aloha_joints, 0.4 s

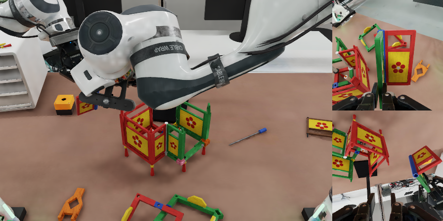R joints 100 13 -12 -95 -47 106 -67, 185 116 416, 73 5 -68, 9 98 18, 26. L joints -42 -10 19 -130 -33 97 136, 312 250 320, -53 -43 -73, -56 83 -8, 7. Camera -502 0 817, 81 -1 -59, 0 -100 1
[-0.727, -0.175, 0.324, -2.261, -0.569, 1.701, 2.380, 0.08, 1.744, 0.221, -0.207, -1.654, -0.812, 1.853, -1.172, 0.31]

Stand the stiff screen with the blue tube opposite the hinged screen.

[-0.727, -0.175, 0.324, -2.261, -0.569, 1.701, 2.380, 0.00, 1.745, 0.191, -0.201, -1.758, -1.020, 2.066, -1.347, 0.30]
